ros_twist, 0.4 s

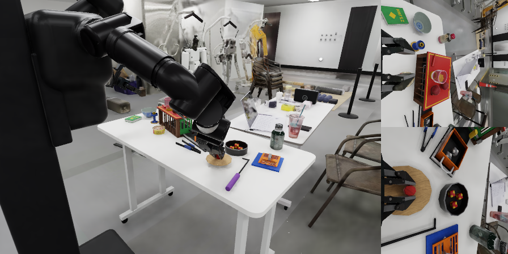R 428 -298 44, 62 15 -77, 25 -97 1, 24. L 396 286 251, 81 -16 -57, -19 -98 0, 41. Camera -326 -869 542, 66 66 -36, 70 -71 0

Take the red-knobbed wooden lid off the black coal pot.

right_twist: {linear: {x: -0.001, y: -0.002, z: -0.012}, angular: {x: 0.00, y: -0.03, z: -0.01}}
right_gripper: {position: 0.038}
left_twist: {linear: {x: 0.000, y: 0.000, z: 0.000}, angular: {x: 0.00, y: 0.00, z: 0.00}}
left_gripper: {position: 0.042}
